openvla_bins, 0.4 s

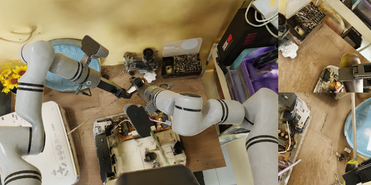R -9 -16 797, -35 -17 92, -48 -81 -34, 52. L -46 3 787, 63 30 71, 55 48 -69, 25. Camera 962, 0 -35 -94

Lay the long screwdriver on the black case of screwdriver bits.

128 127 127 128 128 128 0 128 128 128 128 128 128 0
